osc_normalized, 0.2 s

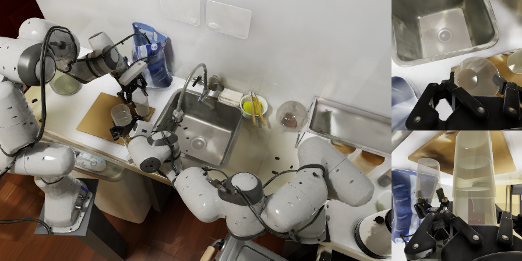R 291 280 141, 78 49 -38, -53 85 0, 75. L 424 228 102, -25 -42 -87, -82 57 -3, 76. Camera -428 -56 1222, 53 2 -85, 4 -100 0

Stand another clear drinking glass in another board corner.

[0.000, 0.000, 0.000, -0.004, -0.002, -0.002, 0.23, 0.000, 0.000, 0.000, 0.000, 0.000, 0.000, 0.06]
